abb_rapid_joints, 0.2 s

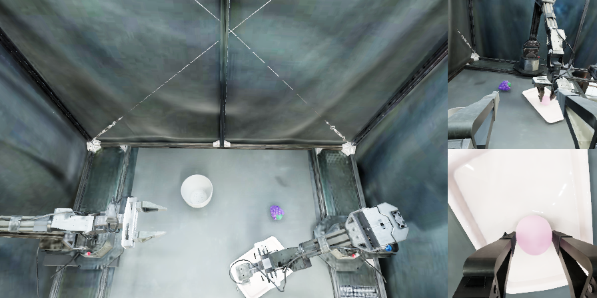R joints 16 6 37 -1 41 0, -87 -157 26, -2 7 -100, 96 28 0, 41. L joints 4 -57 74 -3 -19 -4, 22 181 284, 7 -100 2, -99 -7 13, 67. Camera -163 13 1135, 46 -2 -89, 1 -100 2
T_ROB_R: MoveAbsJ [15.7,6.3,36.8,-0.6,41.2,0.2], vmax, fine, tool0;
T_ROB_R: g_MoveTo 40.7;
T_ROB_L: MoveAbsJ [4.0,-56.6,73.8,-3.1,-19.0,-3.8], vmax, fine, tool0;
T_ROB_L: g_MoveTo 67.2;

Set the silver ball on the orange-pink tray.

T_ROB_R: MoveAbsJ [16.3,7.1,37.2,-0.5,40.5,0.5], vmax, fine, tool0;
T_ROB_R: g_MoveTo 0.0;
